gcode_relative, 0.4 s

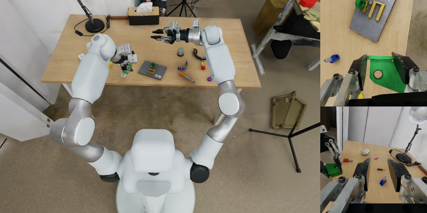R 629 12 269, 23 96 -17, 95 -19 23, 29. L 537 139 121, 42 -23 -88, -91 -12 -41, 40. Camera -131 -18 877, 48 -1 -88, 0 -100 1

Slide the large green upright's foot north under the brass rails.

T1 G91 G1 X0.2 Y-0.4 Z0.3 A0.0 B0.0 C0.0 S30.1
T2 G91 G1 X11.8 Y-10.6 Z11.8 A12.0 B-4.6 C-9.9 S28.3
